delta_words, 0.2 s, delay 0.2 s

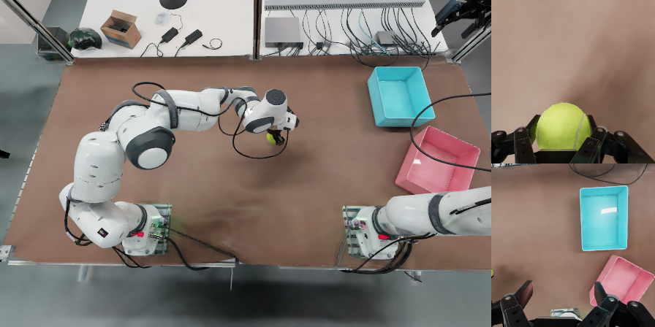R 620 507 592, -1 100 0, 100 1 -9, 85. L 119 958 469, 10 99 6, 51 0 -86, 67. Camera 1035, -2 94 33, 100 2 0

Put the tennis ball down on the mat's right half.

L right 50 down 29 away 1 tipright 1 close 40
